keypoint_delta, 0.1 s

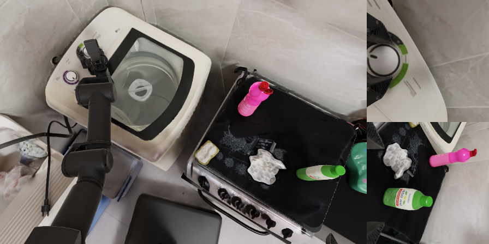R 452 653 -111, -6 57 82, 100 -1 8, 108. L -427 857 581, -49 41 77, 87 22 44, 58. Camera 899, 0 96 28, 100 0 0

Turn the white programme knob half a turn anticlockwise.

L499499500514502508487495494
